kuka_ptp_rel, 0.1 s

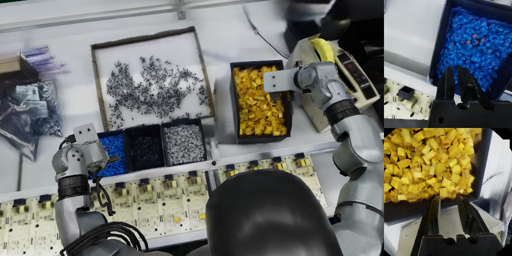R joints -80 -47 58 52 -2 1 57, 424 -215 137, 42 13 -90, 91 -7 41, 24. L joints -48 56 -13 30 -94 75 52, 289 311 66, 19 22 -96, 29 -94 -16, 7. Camera 64 81 798, 37 -5 -93, -13 -99 0

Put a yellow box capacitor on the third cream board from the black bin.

R: PTP_REL {A1 0.12, A2 1.79, A3 0.22, A4 3.41, A5 -0.38, A6 -1.81, A7 -1.01}
R: GRIP(25.0)
L: PTP_REL {A1 4.06, A2 1.74, A3 2.67, A4 -6.67, A5 -3.25, A6 0.85, A7 0.71}
L: GRIP(1.7)
